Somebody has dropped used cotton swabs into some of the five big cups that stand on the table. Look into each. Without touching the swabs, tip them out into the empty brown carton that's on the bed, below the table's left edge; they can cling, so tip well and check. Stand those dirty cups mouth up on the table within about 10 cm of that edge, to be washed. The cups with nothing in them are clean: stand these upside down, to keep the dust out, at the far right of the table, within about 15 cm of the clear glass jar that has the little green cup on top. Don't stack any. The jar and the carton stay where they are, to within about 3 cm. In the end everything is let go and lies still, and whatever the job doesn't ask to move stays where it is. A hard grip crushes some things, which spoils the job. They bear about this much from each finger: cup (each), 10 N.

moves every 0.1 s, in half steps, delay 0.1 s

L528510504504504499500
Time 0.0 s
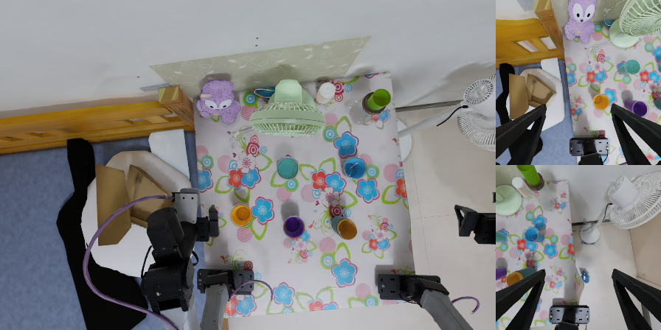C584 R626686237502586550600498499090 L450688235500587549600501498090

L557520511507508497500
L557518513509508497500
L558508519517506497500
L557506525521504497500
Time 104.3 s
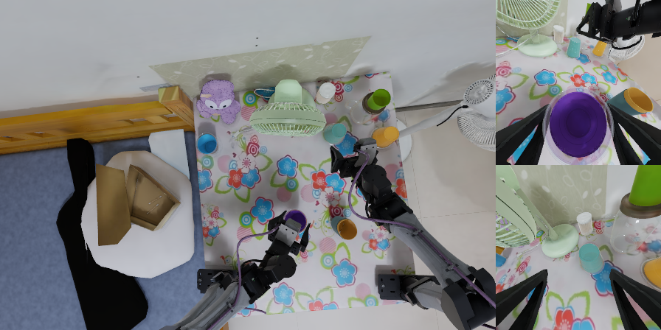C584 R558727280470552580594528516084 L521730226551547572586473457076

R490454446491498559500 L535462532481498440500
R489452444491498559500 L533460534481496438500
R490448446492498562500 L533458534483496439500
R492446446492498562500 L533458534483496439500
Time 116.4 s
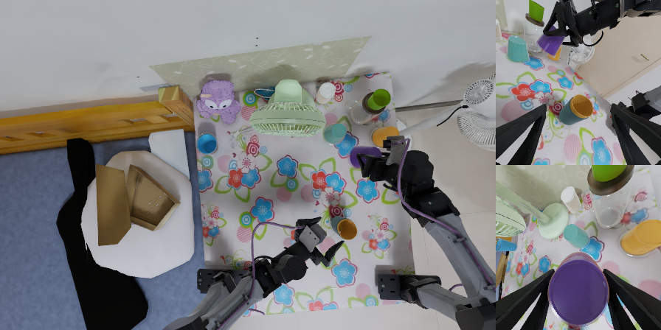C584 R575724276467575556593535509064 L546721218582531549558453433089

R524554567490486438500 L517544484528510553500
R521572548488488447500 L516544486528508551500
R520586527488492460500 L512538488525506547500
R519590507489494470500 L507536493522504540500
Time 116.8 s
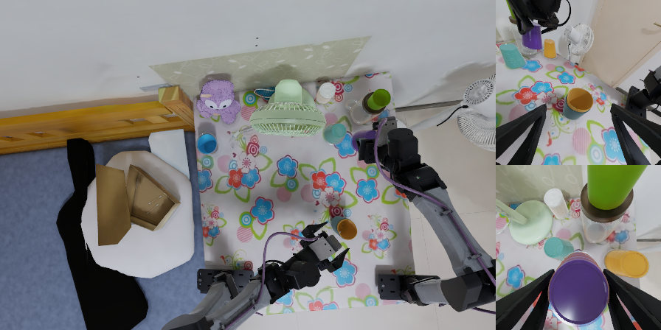C584 R576730288484582556599510513064 L551724213578541546559476423089

R514580500491496480500 L502532498517502533500
R506570499494496487500 L502528502514500529500
R502566498495496491500 L502524502510498524500
R500564498493496493500 L502520502509498520500
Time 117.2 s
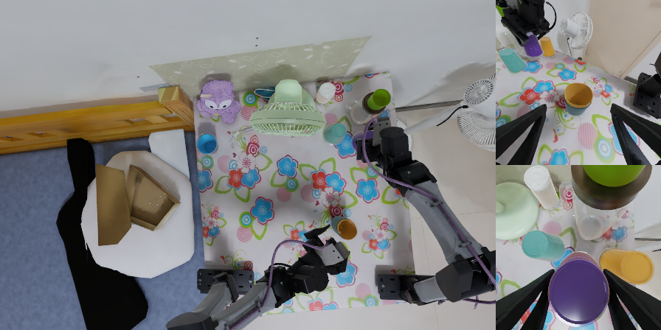C584 R578738289490584554599502514064 L552726211575547547557490419089

R501560496493498495500 L499518504508498515500
R501554496493498495500 L499518506506496515500
R501552494495498495500 L499516508504496511500
R501554494492498497500 L499514508503496509500
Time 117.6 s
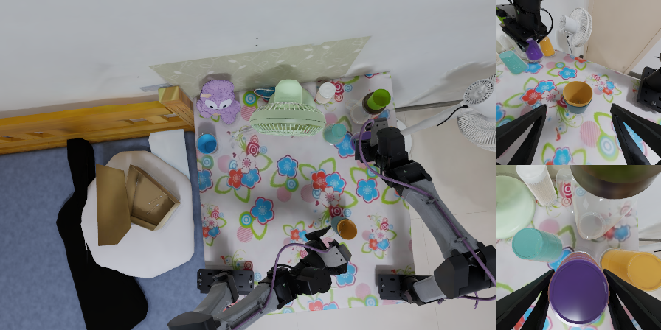C584 R578741289491584554599501514064 L553727210573550547556496417089

R501558492492498497500 L499512508503496509500
R499554492492498497500 L499512508501494506500
R502548490492498497500 L499510508501496506500
R501540492492498497500 L499506504
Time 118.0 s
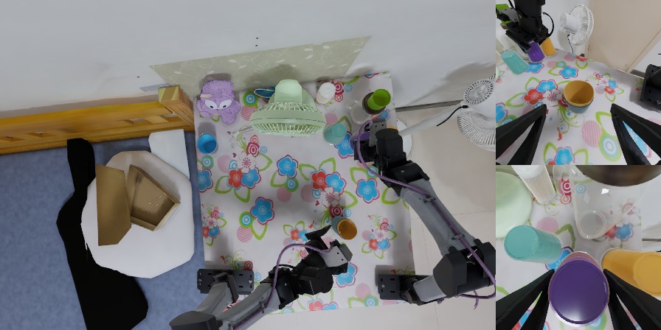C584 R578744289491584554599501514064 L553728211571551548557499418089

R499538492492498497500
R499538492492498497500
R501538492490498496500
R502534490492498497500
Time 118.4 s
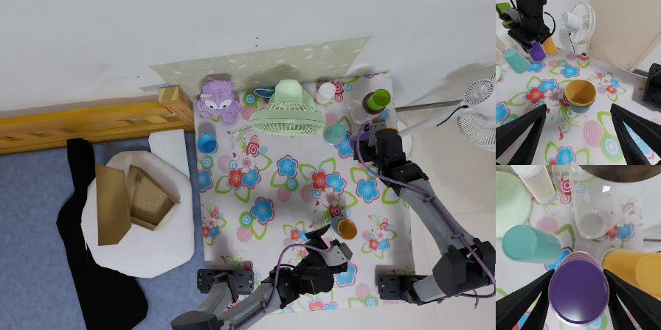C584 R578744289491583554599501514064 L553728212570552549558500418089

R501524492494498497500
R499508494
hold
hold
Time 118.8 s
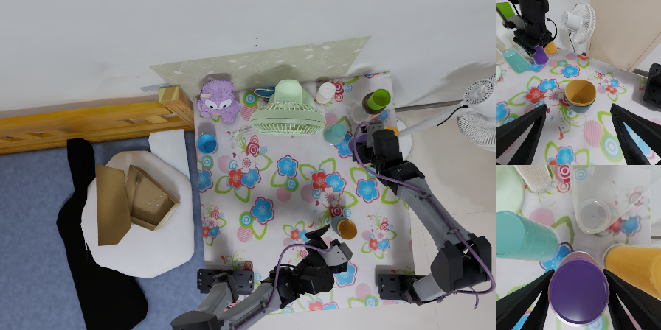C584 R578749288492585551599500515064 L553729212570552549558500418089

hold
hold
hold
R502498500500500500514 L511512508500510500500
R502498500500500500514 L522524516500518500500
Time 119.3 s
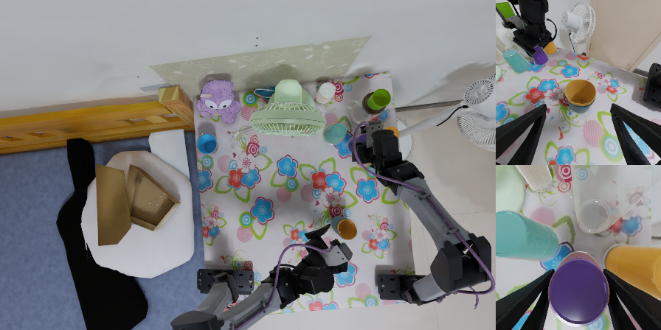C584 R578749288492585551599500515067 L553729212570552549558500418089

R500474500500500500509 L537538522500530498500
R500450500 L548540530501538494500
R502430490 L551526520502534488500
R503416484 L551510508502528486500
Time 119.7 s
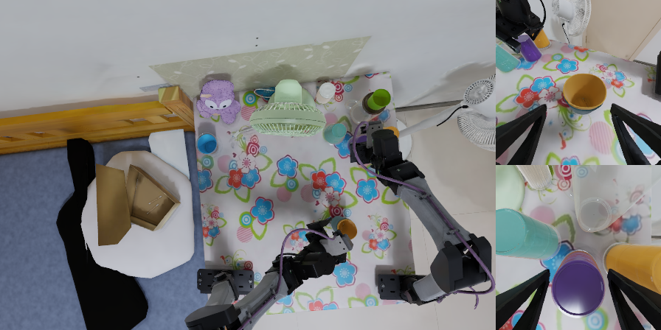C584 R578748288492586550599500515078 L556739216571557541550501413089

R506412477 L545494499504520485500
R503412478 L536490502504514485500
R503430484 L524490504504508488500
R502442486 L519494505502506490500
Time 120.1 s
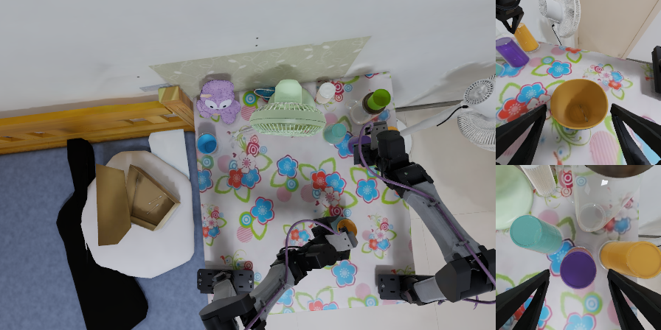C584 R579740285492586550599500516078 L561742217576555535542500409089

R502448486 L517496505501504492500
R502446488 L517498507501504492500
R502442488506502503500 L515500506501504492500
R502442490506502503500 L514500504501504492500
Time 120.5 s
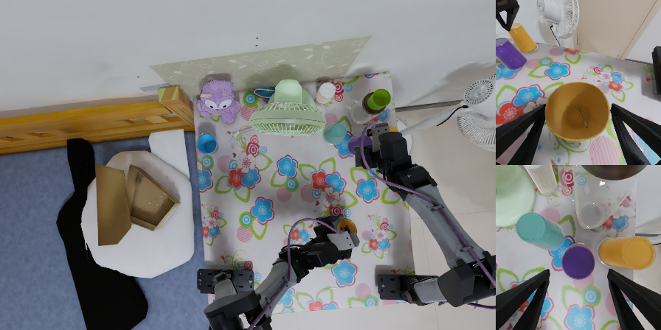C584 R579738283492587549599500516078 L563743217577554534541500409089

R502444490506502501500 L514498504501502492500
R502446490506502501500 L513498506501502492500
R501448494508502503500 L511494506501502492500
R500450498508502503500 L510492504501502494500
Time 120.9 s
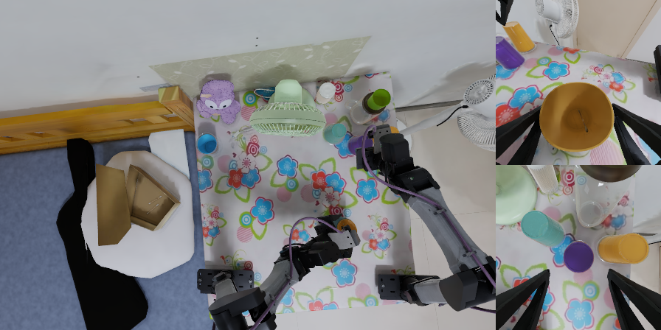C584 R580736281493587548599499516078 L564745217577554534541500409089

R500454500508502503500 L508490503501502494500
R500458500508502503500 L506490503501502494500
R500458502508502503500 L504492501
R500458502508502503500 L504494501
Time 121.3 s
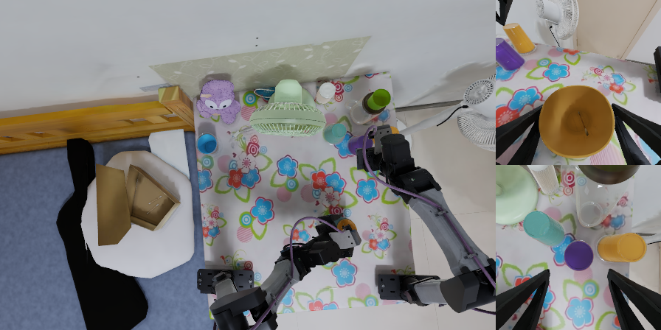C584 R580735281493587548599499516078 L565744218577553534541500409089

R499462504508502503500 L502496500
R499474504506502503500
R500490502
R502504498 L498504500
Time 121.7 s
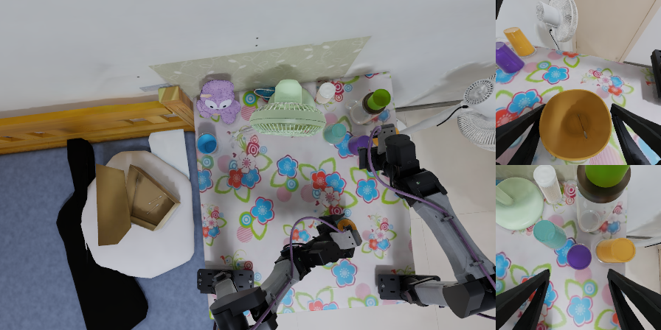C584 R579729281491585552599500516078 L566743218579551534540499408089

R502506498 L496506499
R500506500 L496506499
R500506500 L496506499
R500506500 L496504499
R500506500 L496504497
R500506500 L496504497
R500506500 L496506497
R500506500 L496504499
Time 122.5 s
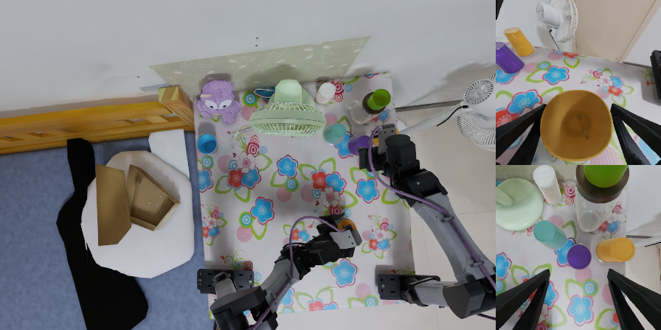C584 R579729281492585552599500515078 L566743218579551534540499408089

R500506500
R500506500
R500504500
R500504500
R500504500
R500504500
R500504500
R500504500 L500500500500500500477
R500504500 L500500500500500500477
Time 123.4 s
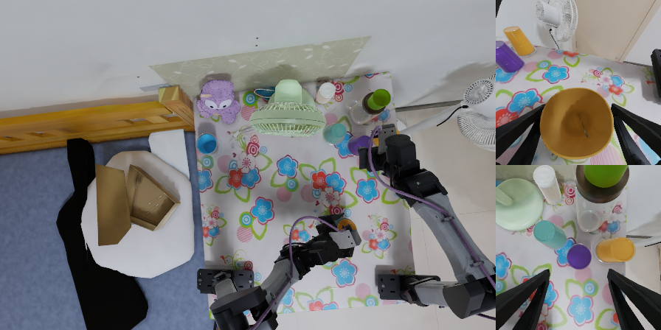C584 R579729281492585552599500515078 L565744218579552534540499408084

R500504500 L500500500500500500488
R500504500
R500504500
R500504500
R500504500
R500504500
hold
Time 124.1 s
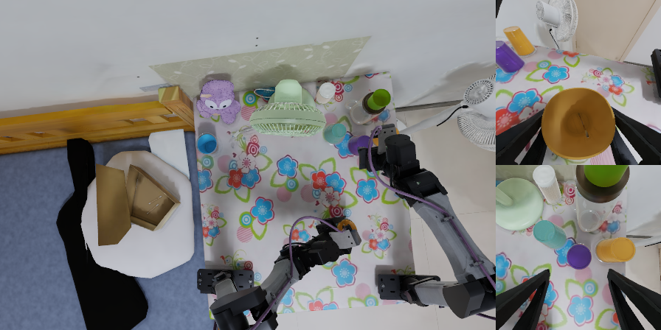C584 R579730281492585551599500515078 L565744218579552534540499408068

hold
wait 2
L500500500500500500505
L500500498500500500505
hold
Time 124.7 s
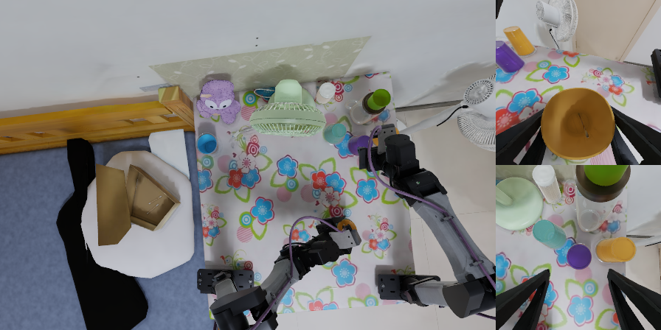C584 R579730281492585551599500515078 L565744218579552534540499408070

hold
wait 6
L502500500500500500494
L500500500500500500494
hold
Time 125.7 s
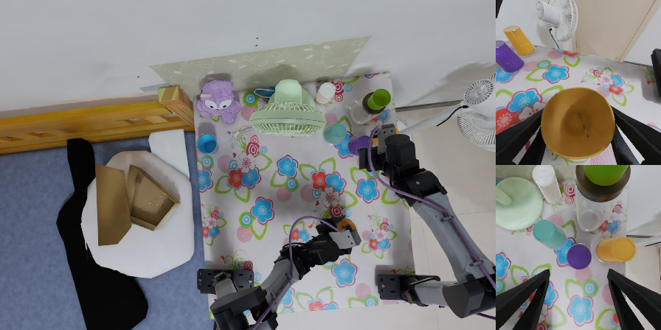C584 R579730281492585551599500515078 L565744218579552534540499408069

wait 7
L500482500
L500464500
L500436500
L504410501
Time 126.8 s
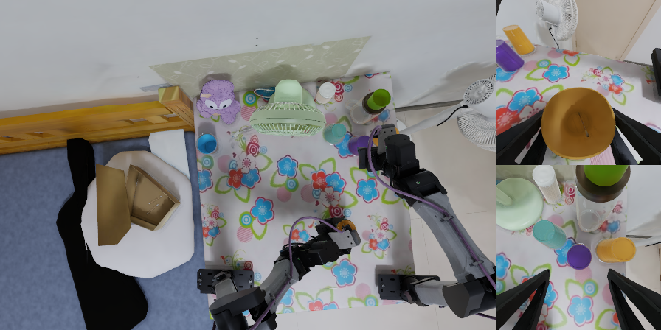C584 R579730281492585551599500515078 L564744217578553533540499408068

L511398506503500494500
L513404506503500492500
L506438503
L502464500
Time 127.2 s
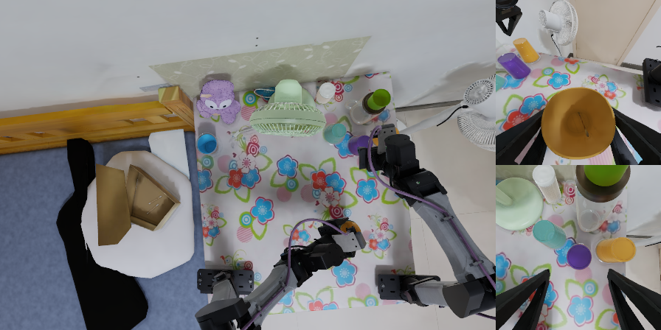C584 R579730281492585551599500515078 L565733218578552533540499408068

L504472503
L508466503
L511462506503500492500
L511462506504500490500
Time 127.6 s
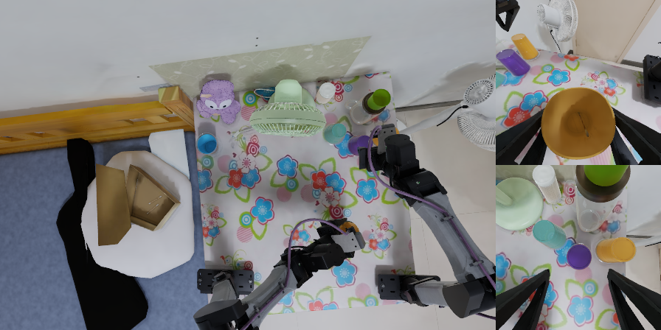C584 R579730281492585551599500515078 L564734217577555533540499408068

L509468506503500492500
L506482501
L502494500
hold
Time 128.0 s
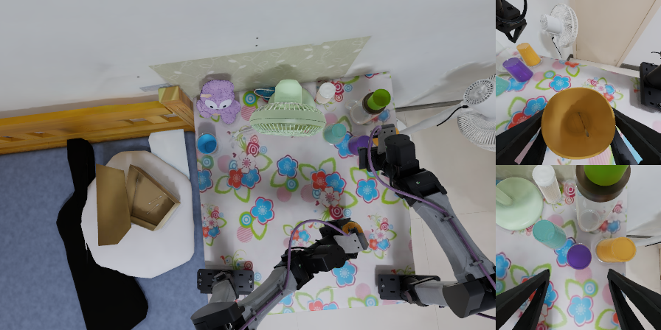C584 R579730281492585551599500515078 L565729218579552534540499408068

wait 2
L471500503499496496500
L440498509495490491500
L436502510495488491500
L429502515494486487500
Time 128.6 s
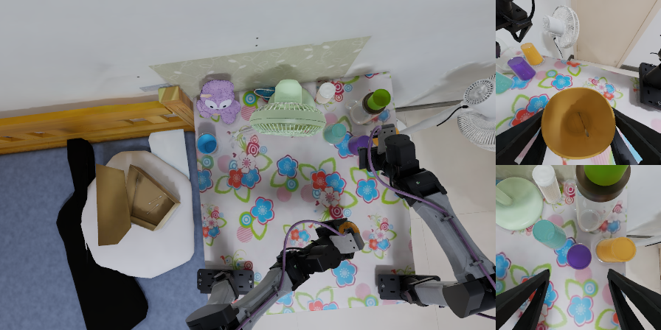C584 R579730281492585551599500515078 L561728218579551535542498409068

L429502515492486485500
L415504515491484482500
L438500510492488485500
L442498509495488483500
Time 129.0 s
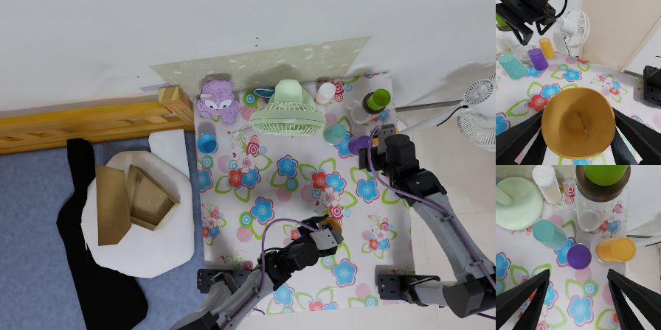C584 R579730281492585551599500515078 L548728221578547541550492414068

L436500508493488483500
L417504511491486482500
L438502508492490487500
L442504505492490485500
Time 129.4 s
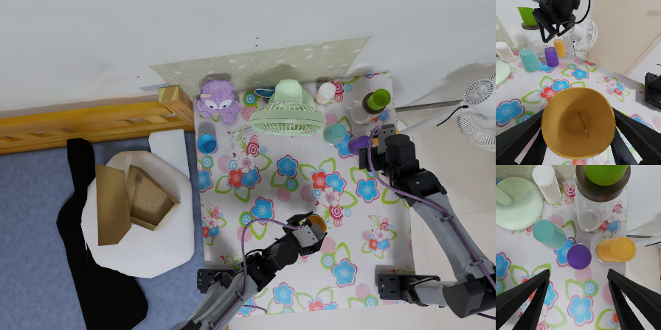C584 R579730281492585551599500515078 L536726224578542546556486418068

L437510502490490486500
L416518507488488486500
L437512504492492489500
L439518498490494488500
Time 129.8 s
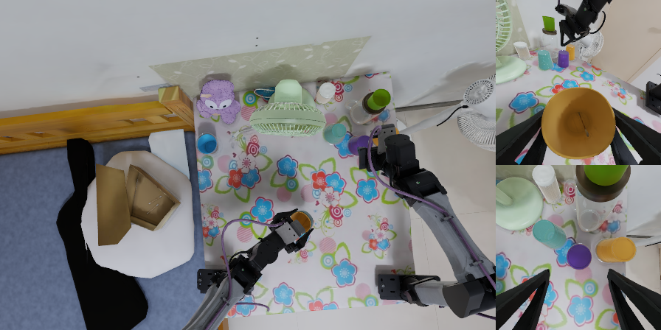C584 R579730281492585551599500515078 L525724226577536553561480424068

L436528494485494490500
L419532497484490487500
L440528496485494492500
L445530491483496489500
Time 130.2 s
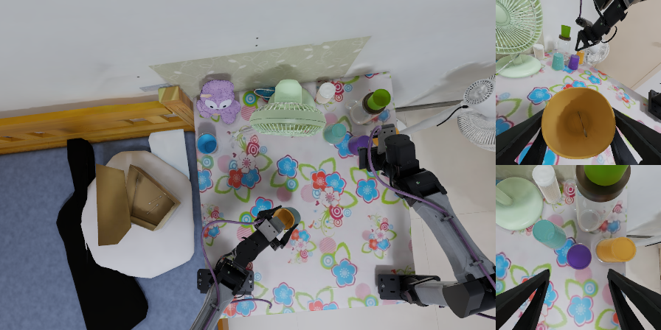C584 R579730281492585551599500515078 L513723229575531559566474429068

L441534491482498489500
L422538496482492487500
L447534492483498489500
L454534487484502487500
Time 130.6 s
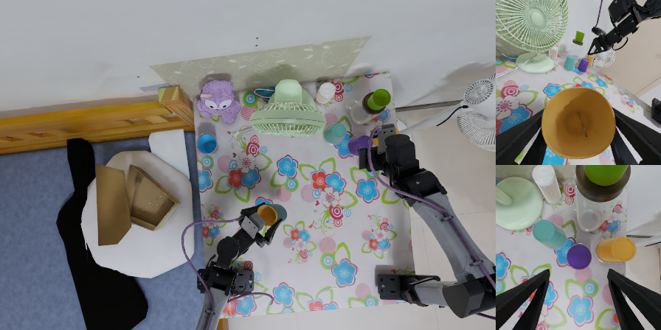C584 R579730281492585551599500515078 L500724232571528565571468437068

L448534486482502485500
L428536493482496483500
L451532488486500488500
L460532484486504486500
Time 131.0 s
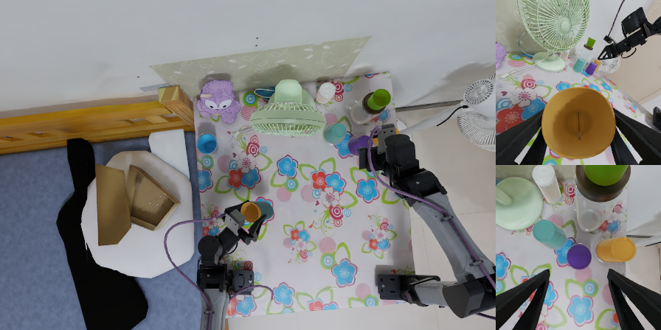C584 R579730281492585551599500515078 L488725234567525570573461444068

L454532485486504484500
L433534491485498481500
L457528491488502486500
L461516492492504485500
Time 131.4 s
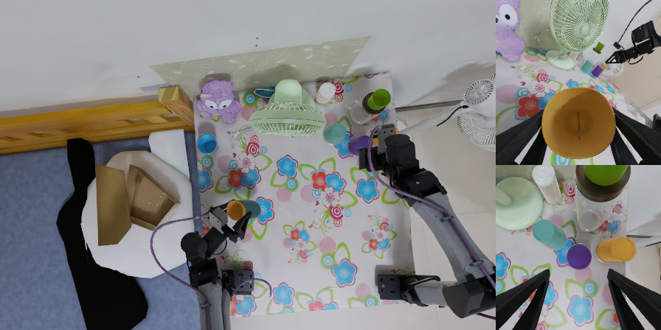C584 R579730281492585551599500515078 L476729234564525573574452452068

L454504497497502483500
L431506503497496481500
L454506499496500485500
L458512495497502483500
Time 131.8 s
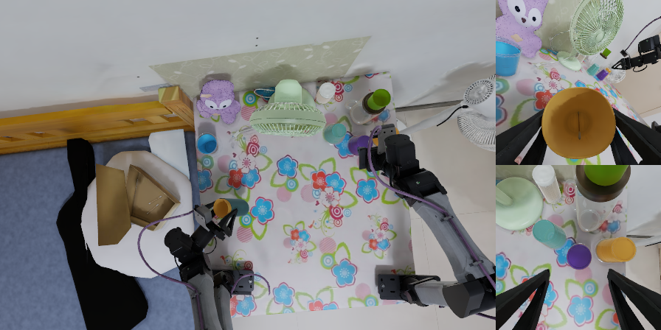C584 R579730281492585551599500515078 L467730235561524576573447458068

L454510497497500481500
L433516501494494477500
L456512497495498481500
L460512496497498481500
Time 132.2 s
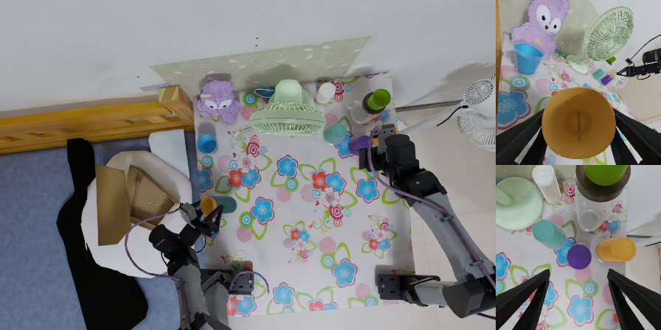C584 R579730281492585551599500515078 L454732238557523579573441465068

L456514495496498477500
L437520500492492472500
L458516497494496477500
L462516496496496475500
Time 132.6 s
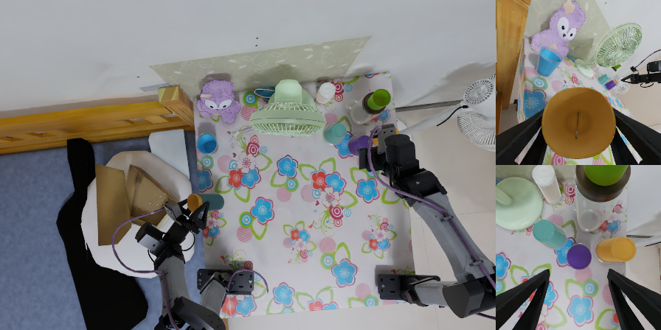C584 R579730281492585551599500515078 L442734239553522582572437471068

L458518495496494473500
L437522500495490469500
L458516497496492473500
L460514500496494473500
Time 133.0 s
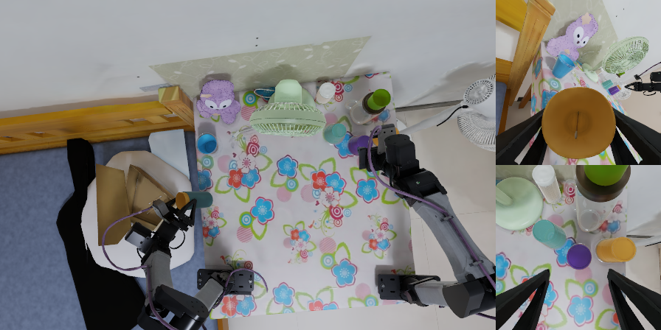C584 R579730281492585551599500515078 L433736241549522584570433476068

L456518499497492471500
L437524504495488467500
L456520499495490471500
L458520499495490469500
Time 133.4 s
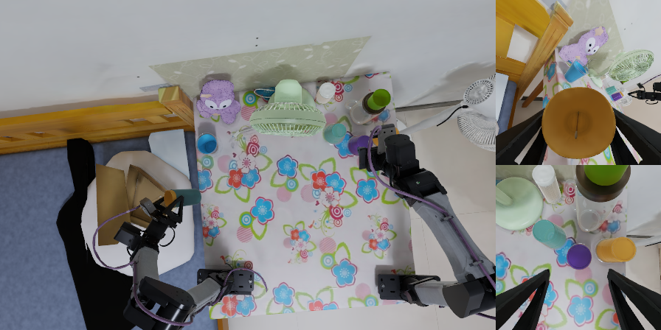C584 R579730281492585551599500515078 L421739242544521587568428483068

L451520504497490469500
L432526507495486467500
L453522503497490469500
L453526501497488469500
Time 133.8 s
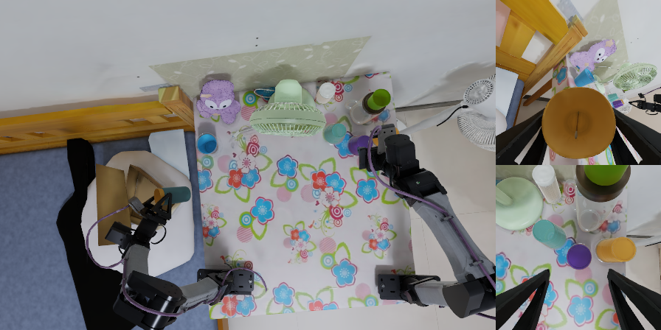C584 R579730281492585551599500515078 L410742244539521589563423490068

L447534500495486467500
L433544499495484465500
L452536498497488471500
L457544493495486471500
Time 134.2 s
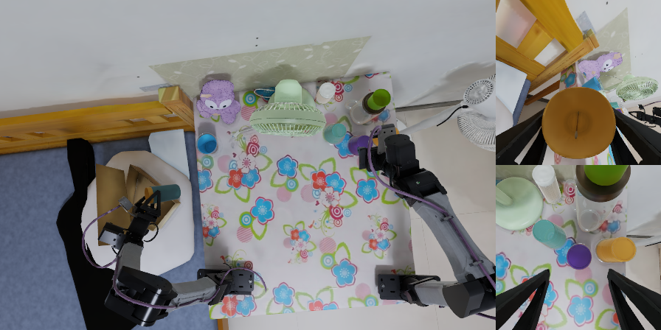C584 R579730281492585551599500515078 L400745245534520592557418497068

L461550492495486469500
L457560489493484468500
L461560488493484470500
L477544490496488477500
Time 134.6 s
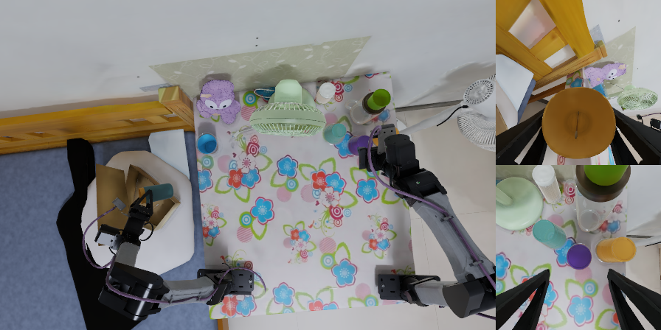C584 R579730281492585551599500515078 L392751244528519594549413503068

L481538493495490481500
L485540492495492483500
L485544490495492483500
L488546488495492481500
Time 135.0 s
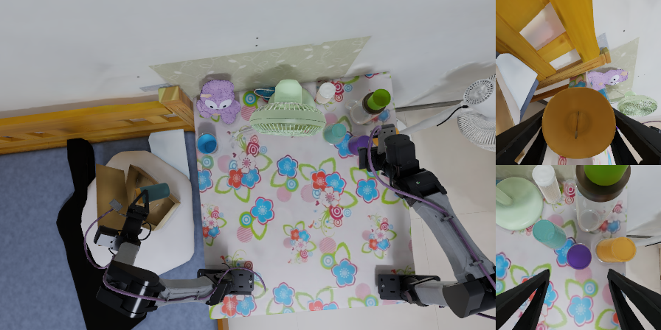C584 R579730281492585551599500515078 L389753244525519595545411506068

L492544489495492483500
L493540491495494483500
L493540491494494485500
L493540491494494485500
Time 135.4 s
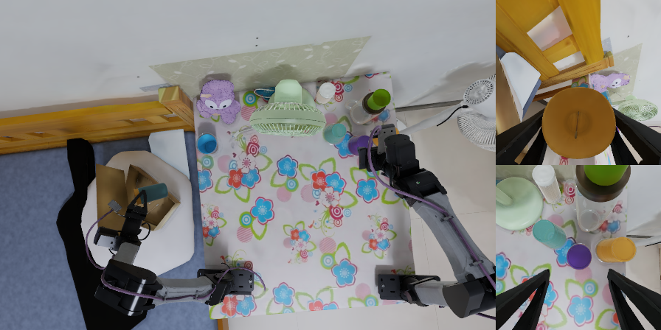C584 R579730281492585551599500515078 L385756244522520596542410509068

L500538490496494485500
L504536488496496485500
L508532489496498487500
L510532489496498487500
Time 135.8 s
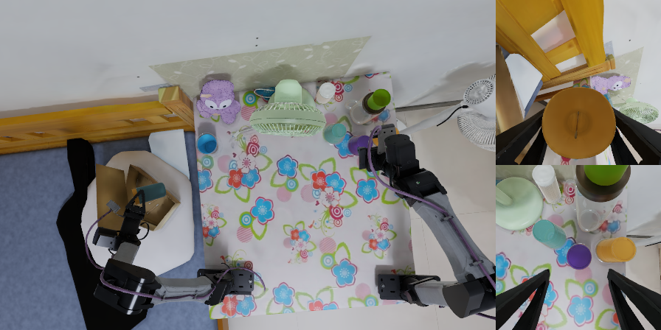C584 R579730281492585551599500515078 L384757244520520596540409510068

L512532490496498487500
L512532490496500487500
L511528492498500488500
L509518493497500491500
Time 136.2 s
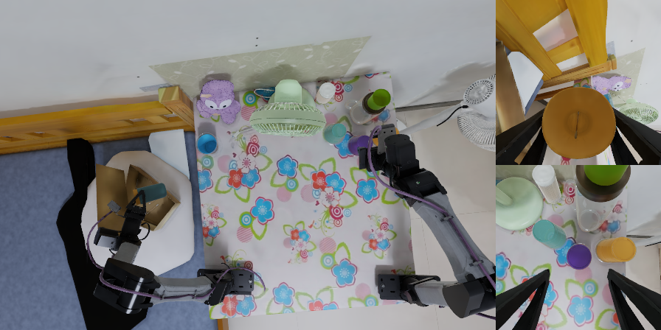C584 R579730281492585551599500515078 L384759243520520596538408511068

L509508497
L507500497
L506500499
L506500499
